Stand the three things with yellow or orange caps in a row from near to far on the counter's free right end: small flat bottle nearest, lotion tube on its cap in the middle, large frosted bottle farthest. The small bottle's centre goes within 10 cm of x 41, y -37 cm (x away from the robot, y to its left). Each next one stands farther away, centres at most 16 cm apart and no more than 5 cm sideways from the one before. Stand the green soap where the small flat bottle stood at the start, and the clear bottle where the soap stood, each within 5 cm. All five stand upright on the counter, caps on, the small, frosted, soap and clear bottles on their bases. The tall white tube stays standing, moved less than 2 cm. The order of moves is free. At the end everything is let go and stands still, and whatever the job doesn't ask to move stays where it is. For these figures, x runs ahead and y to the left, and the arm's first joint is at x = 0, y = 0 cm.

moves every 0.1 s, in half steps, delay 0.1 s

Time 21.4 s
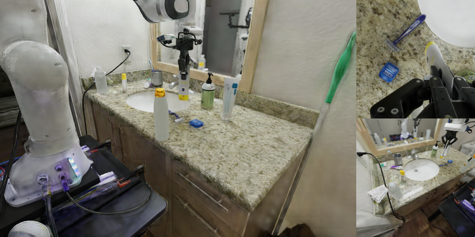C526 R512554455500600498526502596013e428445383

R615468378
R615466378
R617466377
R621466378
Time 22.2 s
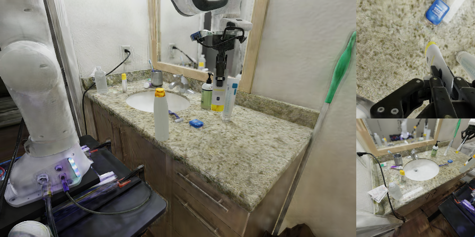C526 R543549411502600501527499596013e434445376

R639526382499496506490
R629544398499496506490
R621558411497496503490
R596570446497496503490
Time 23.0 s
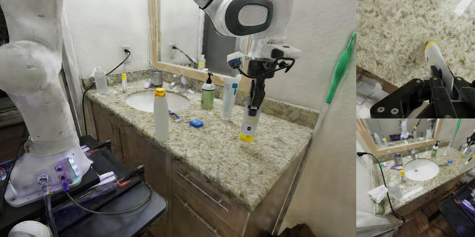C526 R562568387498600500527501596013e452454379

R541522508501494496490
R539514508
R539510510
R535506509
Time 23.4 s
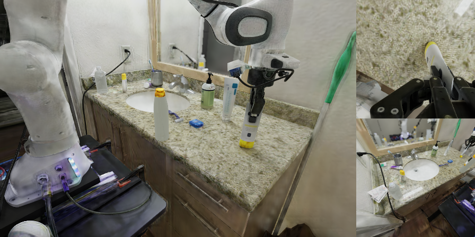C526 R563571387499600499527501596013e454455380

R535502509
R533500508
R533500508
R533500508
R533500508
R533500508
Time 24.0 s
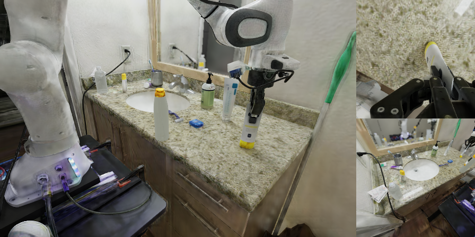C526 R563572387499600500526500597013e455456380

R531500508
R528500505
R518500502
R508500500
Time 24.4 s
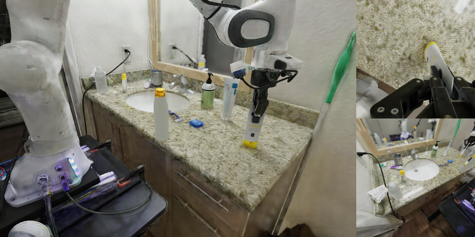C526 R567572388501600500525500597013e456457381

hold
hold
hold
R499500498500502502532
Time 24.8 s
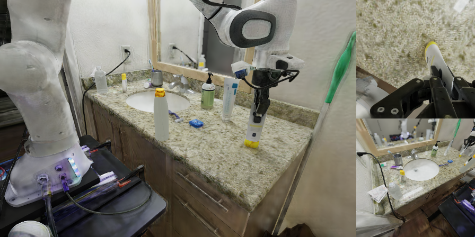C526 R567572388501600500525500597013e457457381

R499500498500502502532
R499500498500502502531
R498498500500500502521
R496474499500500502511
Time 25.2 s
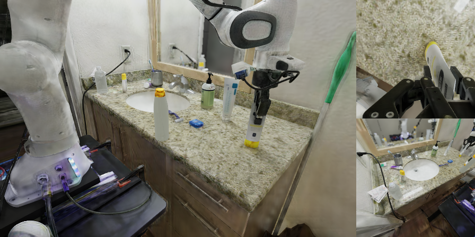C526 R567572388500600500525500597042e457457381

R496450499
R492420500
R486396499
R452378500500502502508
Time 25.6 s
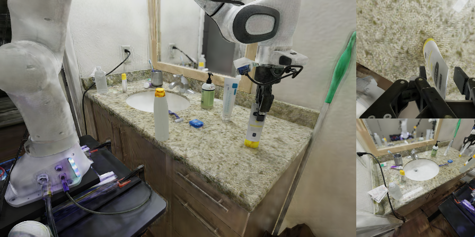C526 R569566389500600501525499597044e455456380

R421370503498502501509
R375382506496502501524
R338400513496502501517
R305430519496504501521
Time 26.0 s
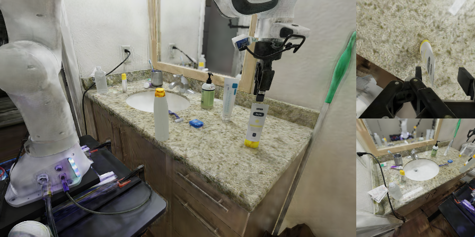C526 R558547392500600502524498597067e442449375

R288452521496504501511
R278470523496504499506
R276480522
R278486521
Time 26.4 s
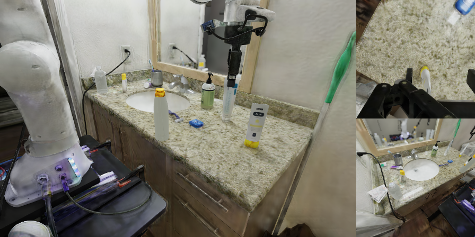C526 R532542397498600502524499597076e421443367

R281488519497502497500
R290492515495502497500
R299494513495504495500
R322498509495504495500
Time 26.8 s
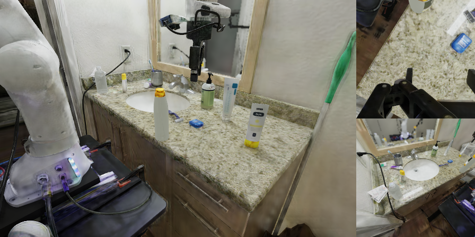C526 R509540401497600502524499597076e402443359

R342500504495504495500
R377502498495504495500
R402504496495504495500
R434508492497504495500
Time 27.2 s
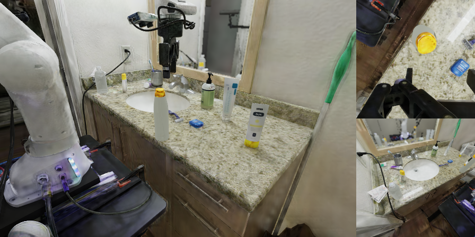C526 R491539403498600501523499597076e387446352

R457510491497504495500
R469510492497504497500
R477510494496504499500
R479510495496504499500
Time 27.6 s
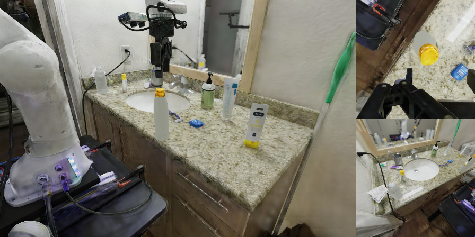C526 R488539403499600502523498597076e382448350

R481508495496504499500
R481508495496504499500
R481508495496504499500
R481508495496504499500
R481508495496504499500
R481508493
R487504493
